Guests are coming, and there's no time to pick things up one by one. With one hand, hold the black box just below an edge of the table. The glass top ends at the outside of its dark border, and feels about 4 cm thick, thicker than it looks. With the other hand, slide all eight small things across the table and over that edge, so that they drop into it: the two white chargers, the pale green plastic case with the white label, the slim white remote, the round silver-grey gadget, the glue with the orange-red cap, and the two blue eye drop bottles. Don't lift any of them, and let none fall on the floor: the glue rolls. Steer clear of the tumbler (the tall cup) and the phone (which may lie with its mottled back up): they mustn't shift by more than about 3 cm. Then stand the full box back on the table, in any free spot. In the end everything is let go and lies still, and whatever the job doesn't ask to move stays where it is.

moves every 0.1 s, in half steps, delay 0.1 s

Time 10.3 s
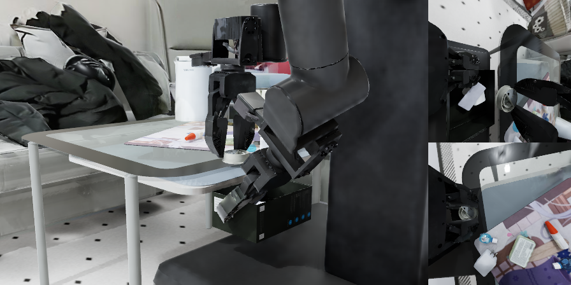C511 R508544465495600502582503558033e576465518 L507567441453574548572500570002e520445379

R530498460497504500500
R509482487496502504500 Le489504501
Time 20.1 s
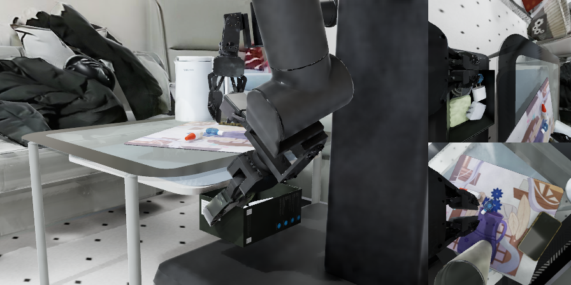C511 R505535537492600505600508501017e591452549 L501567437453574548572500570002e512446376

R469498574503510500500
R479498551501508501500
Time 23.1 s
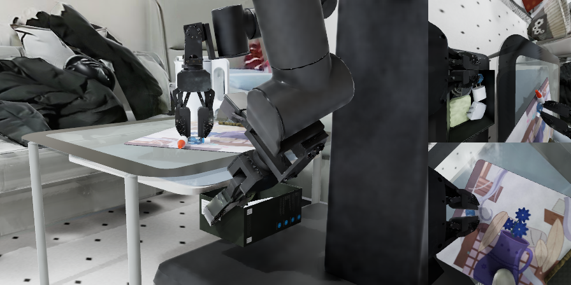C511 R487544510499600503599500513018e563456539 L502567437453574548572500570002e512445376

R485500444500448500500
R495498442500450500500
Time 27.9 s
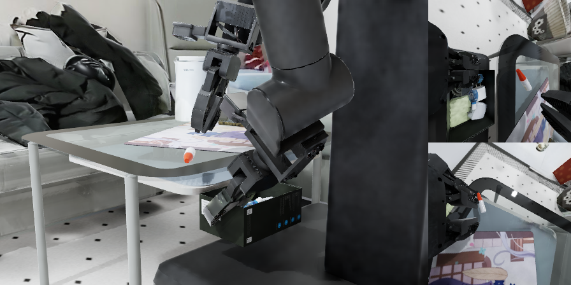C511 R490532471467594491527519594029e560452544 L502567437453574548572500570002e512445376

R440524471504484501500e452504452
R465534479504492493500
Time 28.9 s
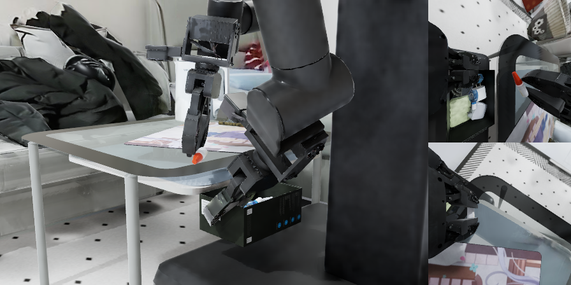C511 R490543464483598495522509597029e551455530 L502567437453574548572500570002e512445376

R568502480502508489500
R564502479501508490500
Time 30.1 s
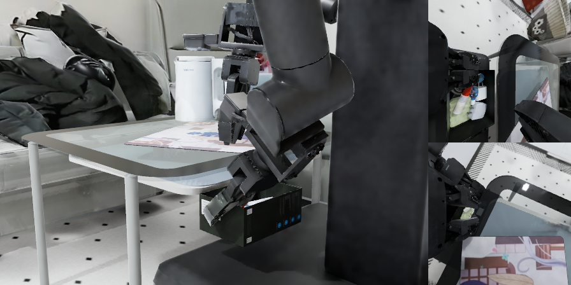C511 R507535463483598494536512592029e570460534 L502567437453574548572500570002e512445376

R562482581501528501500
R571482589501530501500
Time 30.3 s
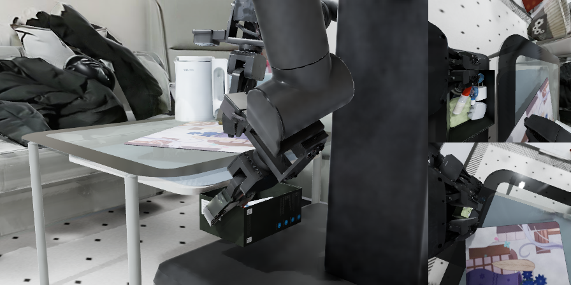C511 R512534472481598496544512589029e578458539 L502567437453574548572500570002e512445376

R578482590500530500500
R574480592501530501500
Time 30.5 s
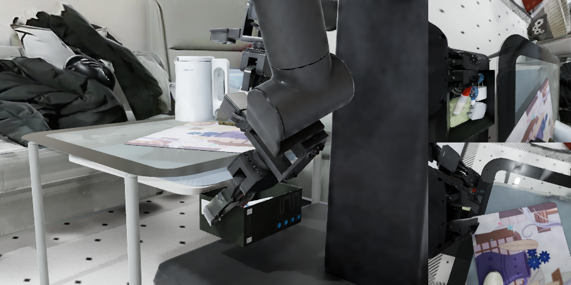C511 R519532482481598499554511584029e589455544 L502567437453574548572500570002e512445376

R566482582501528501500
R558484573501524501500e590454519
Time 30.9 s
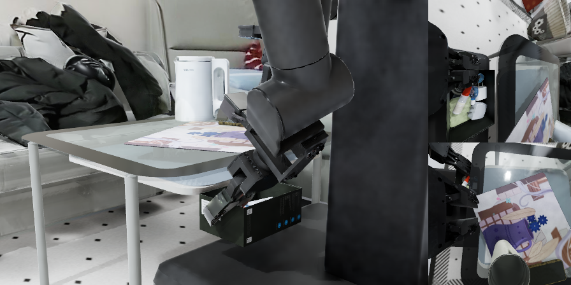C511 R532530499481598505568510572029e607446551 L502567437453574548572500570002e512445376

R510494509
R504498504
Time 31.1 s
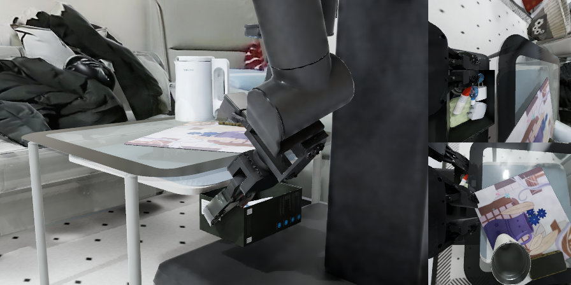C511 R535529502481598506570510570029e610444551 L502567437453574548572500570002e512445376

hold
hold
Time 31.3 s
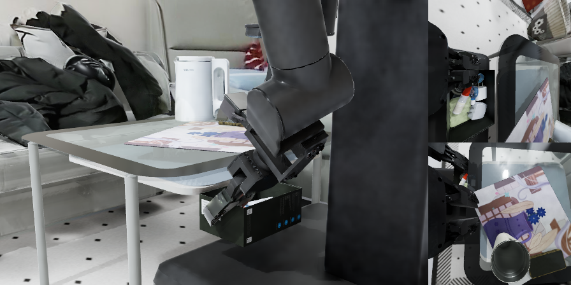C511 R535529502481598506571510570029e611443552 L502567437453574548572500570002e512445376

hold
L512502489
L524504476
L533502468
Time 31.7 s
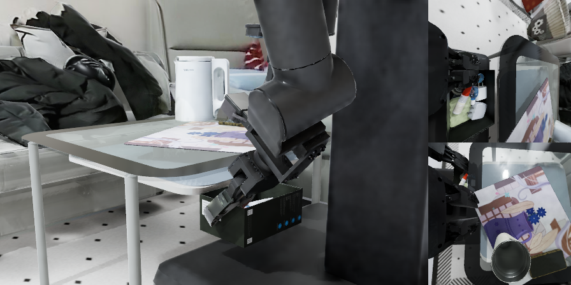C511 R535529502481598505571510570029e611443552 L502567436453574548572500570002e513446377

L536496468
L524470482
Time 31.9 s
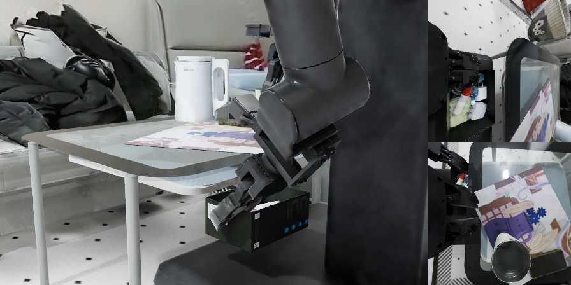C511 R535529502481598505571510570029e611443552 L505567432453574548571500570002e515445376

L514448493
L507422498
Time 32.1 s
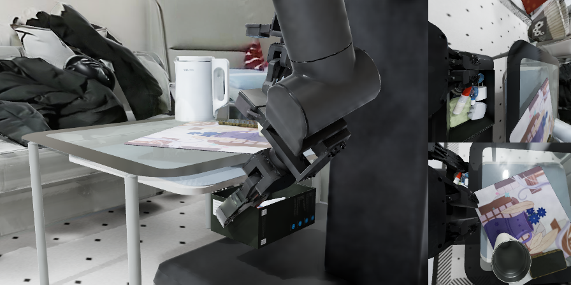C511 R535529502481598505571510570029e611443552 L507563431453574548571500570002e515443374

L508408497
L513400498
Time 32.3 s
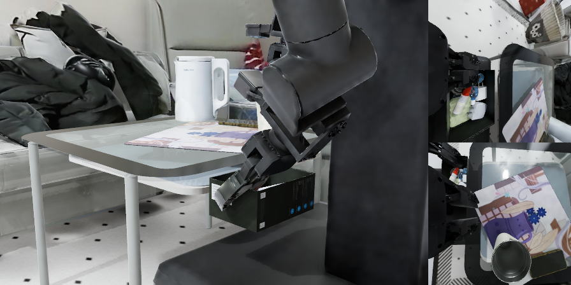C511 R535529502481598505571510570029e611443552 L506555431452574548571500570002e511437368

L510398498e470428449
L504412504e473436461
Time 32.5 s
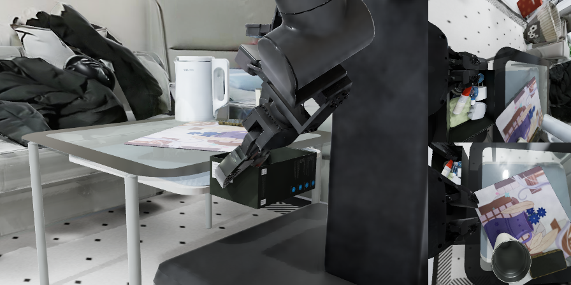C511 R535529502481598505571510570029e611443552 L507544431453574548571500570002e507431363

L495426506
L473452524
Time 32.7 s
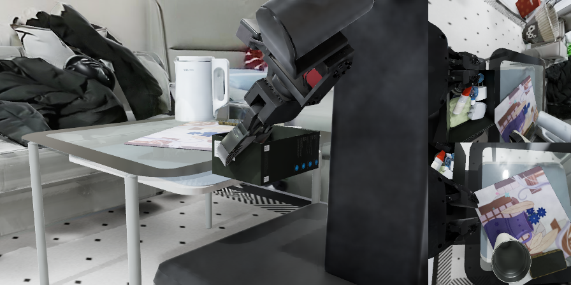C511 R535529502481598505571510570029e611443552 L507536432453574548571499570002e504425360

L460472542
L446490551
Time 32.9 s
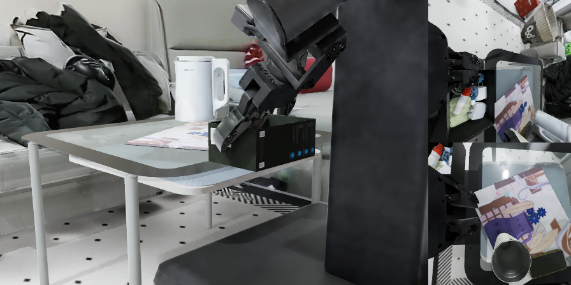C511 R535529502481598505571510570029e611443552 L505531434454575548572499570002e500422358

L443496556
L446500551
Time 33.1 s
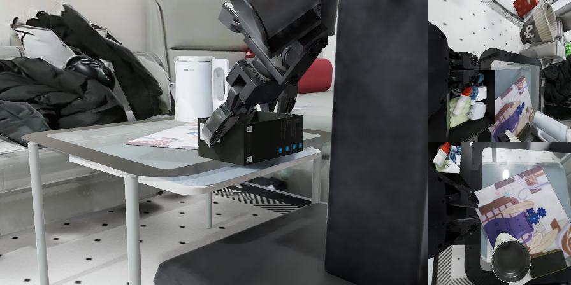C511 R535529502481598505571510570029e611443552 L500531439454575548571499570002e497423359

L448500553
L448500556
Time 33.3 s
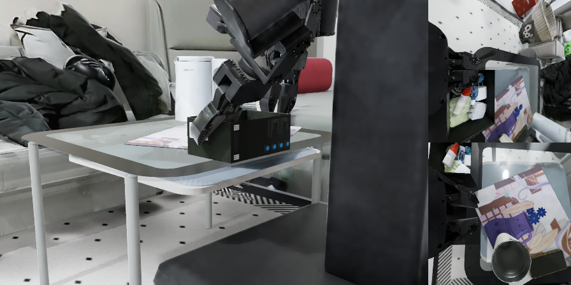C511 R535529502481598505571510570029e611443552 L495531444454575548571500570002e495424360

L447498554e491518510
L449498551e494518510
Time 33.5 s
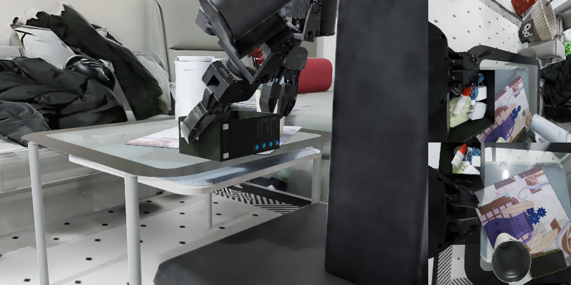C511 R535529502481598505571510570029e611443552 L490531449454575548572500570002e493426361

L457500542
L463498539
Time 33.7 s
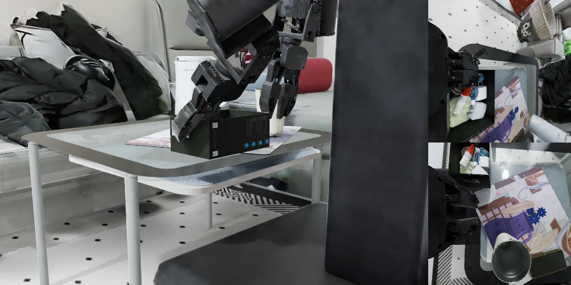C511 R535529502481598505571510570029e611443552 L485531453454575548572500570002e492427362

L476498527
L481504521
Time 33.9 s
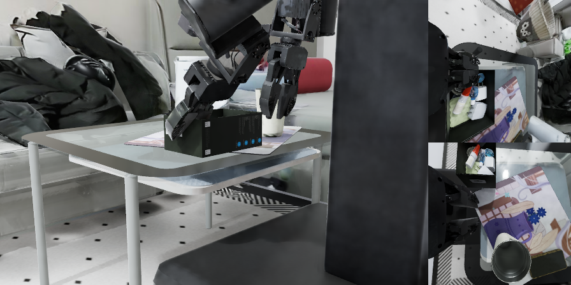C511 R535529502481598505571510570029e611443552 L482531457453574548572500570002e492429363

L484512518
L483512517
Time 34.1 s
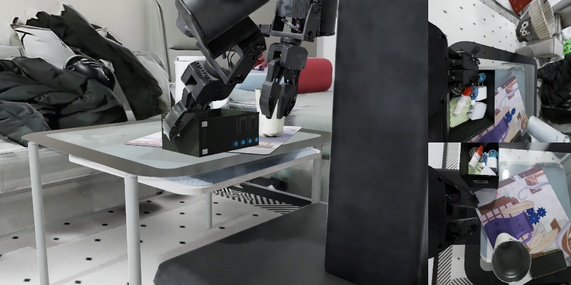C511 R535529502481598505571510570029e611443552 L481532458454574548572499570002e491430363

L488508511
L493510505
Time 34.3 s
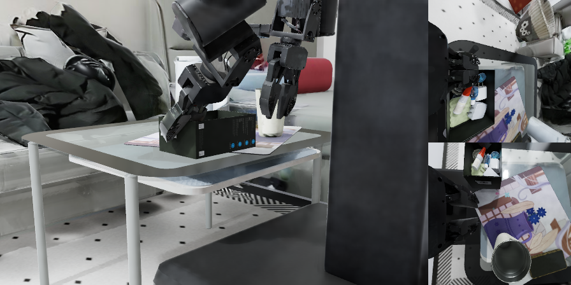C511 R535529502481598505571510570029e611443552 L480533460453574548572500570002e491431364

L497514500
L499516501
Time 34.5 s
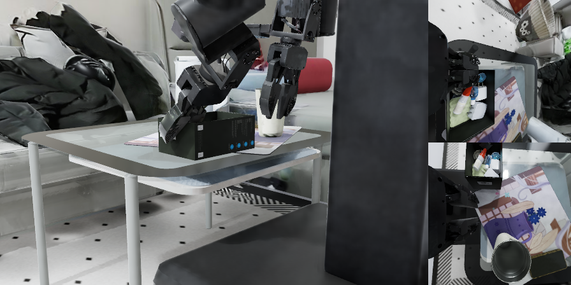C511 R535529502481598505571510570029e611443552 L479534460453574548572500570002e492432364

L499514504
L499512504
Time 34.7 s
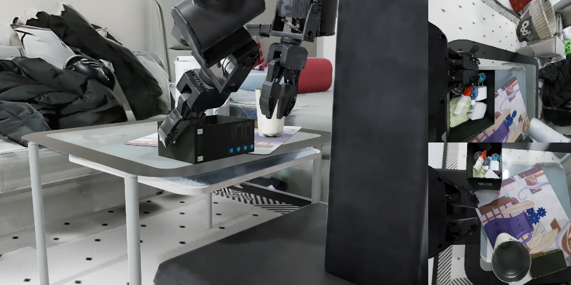C511 R535529502481598505571510570029e611443552 L479535459453575548572500570002e492432365

L499506504
L499502504
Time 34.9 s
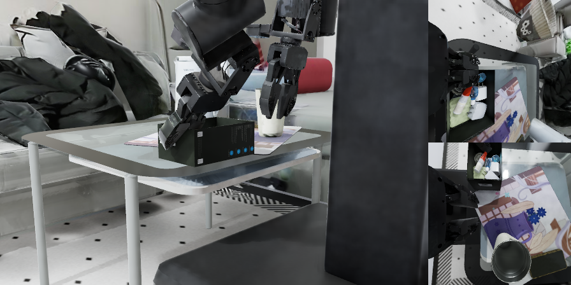C511 R535529502481598505571510570029e611443552 L479536460454575548572500570002e493433365

hold
hold
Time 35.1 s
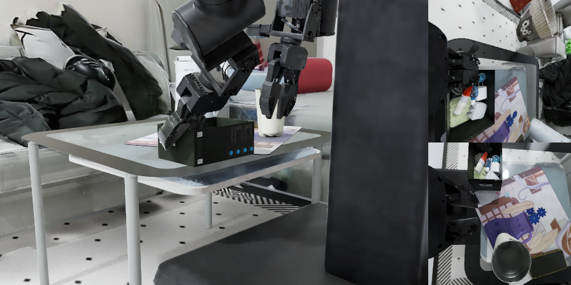C511 R535529502481598505571510570029e611443552 L479537460453574548572500570002e493433365

L500500503500500500514
L500500503500500500514
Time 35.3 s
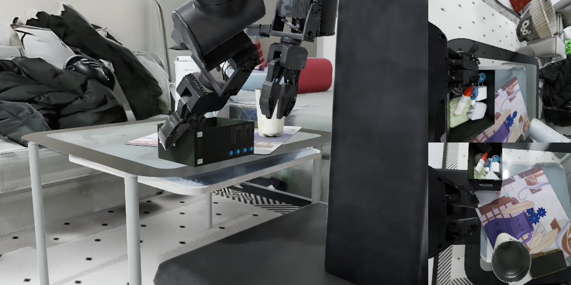C511 R535529502481598505571510570029e611443552 L479537460453574548572500570002e493433365

L500500500500500500512
L501502499500500500506
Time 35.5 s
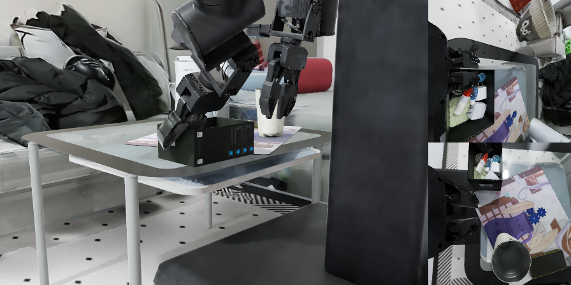C511 R535529502481598505571510570029e611443552 L479536460453574548572500570011e493433365

hold
hold
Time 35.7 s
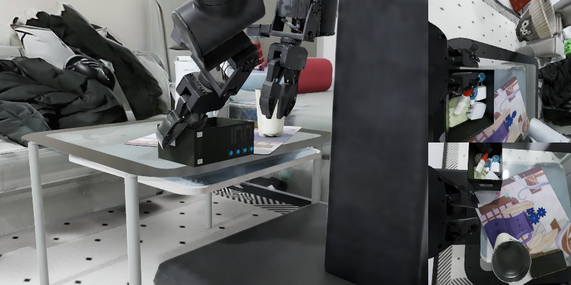C511 R535529502481598505571510570029e611443552 L479536460453574548572500570014e493433365

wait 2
L508484491
L516468485
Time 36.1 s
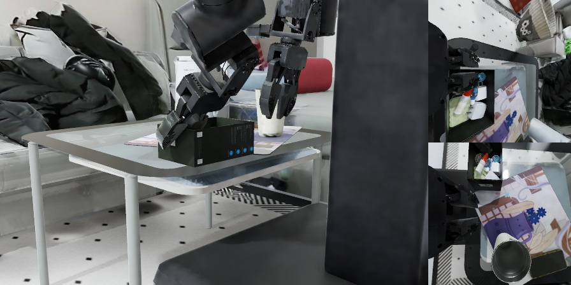C511 R535529502481598505571510570029e611443552 L479536460453574548572500570014e493433365

L525450474
L530440466
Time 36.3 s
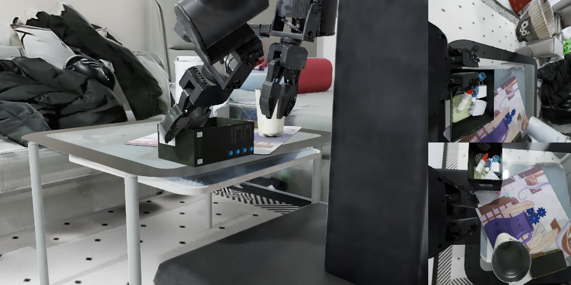C511 R535529502481598505571510570029e611443552 L481532458453574548572500570014e492430363

L533428465499500499510
L532422467499500499510
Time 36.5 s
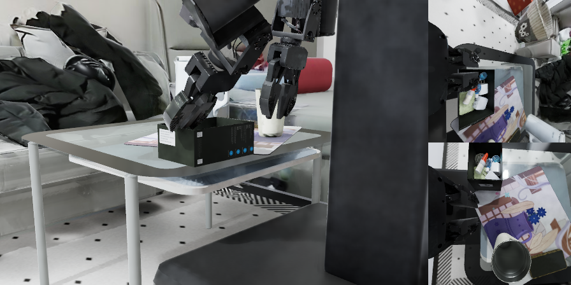C511 R535529502481598505571510570029e611443552 L484525455453574548571500570016e490425361

L523434477500500500513
L517452481499500499509
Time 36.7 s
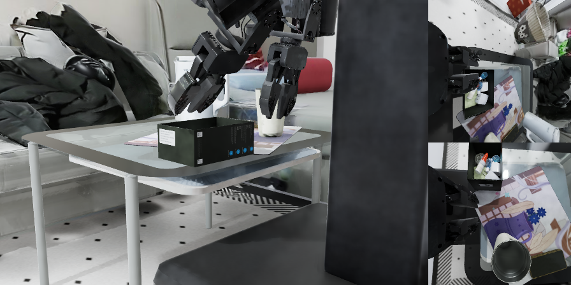C511 R535529502481598505571510570029e611443552 L487518452453574548571500570023e487420359

L508476488499500499506
L501492496e504490496
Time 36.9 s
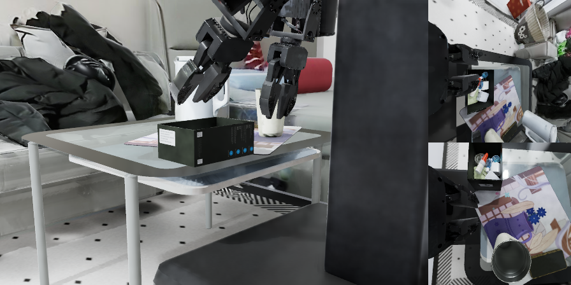C511 R535529502481598505571510570029e611443552 L489514451454575548571500570028e485417358

Le508496497
hold
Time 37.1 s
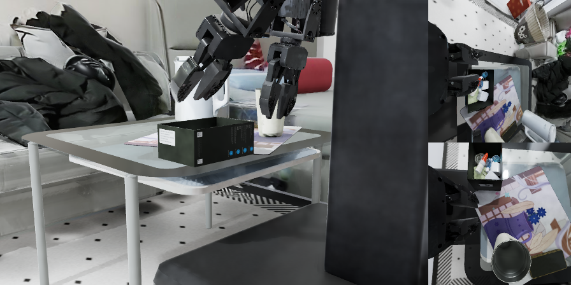C511 R535529502481598505571510570029e611443552 L489513451453574548571499570029e485416358

hold
hold
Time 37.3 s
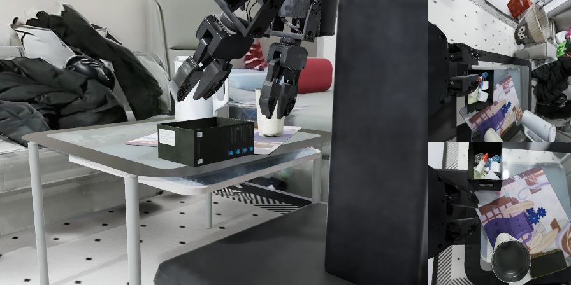C511 R535529502481598505571510570029e611443552 L488513451453574548571499570029e486416357

hold
hold
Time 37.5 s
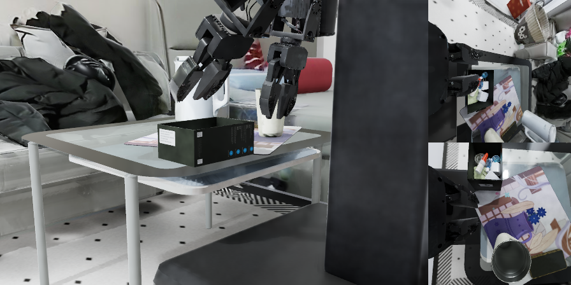C511 R535529502481598505571510570029e611443552 L488513451453574548571500570029e486416357

hold
hold
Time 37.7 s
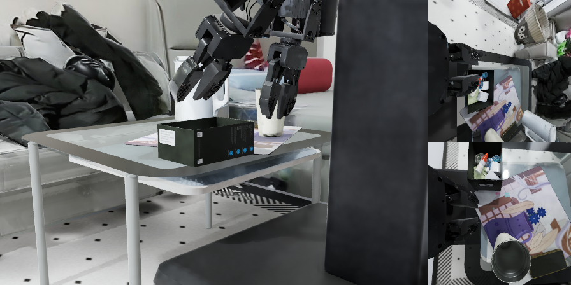C511 R535529502481598505571510570029e611443552 L488513450453574548571500570029e486416357

hold
hold
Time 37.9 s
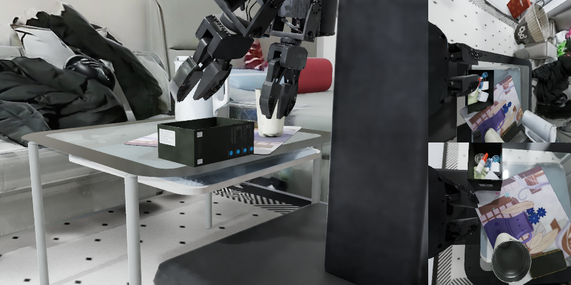C511 R535529502481598505571510570029e611443552 L488513450453575548571500570029e486416357

hold
hold
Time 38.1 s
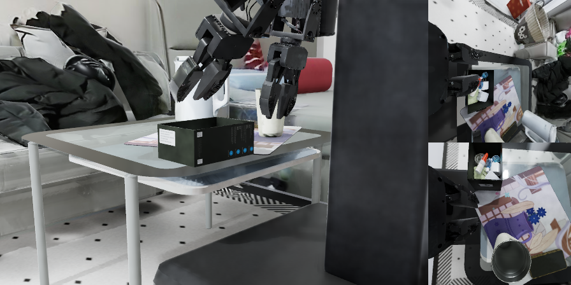C511 R535529502481598505571510570029e611443552 L488513450453575548571500570029e486416357

hold
hold
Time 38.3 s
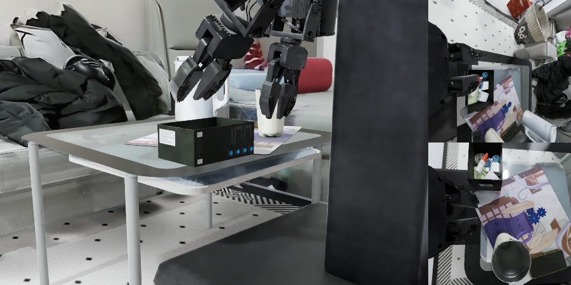C511 R535529502481598505571510570029e611443552 L488513450453575548571500570029e486416357

done
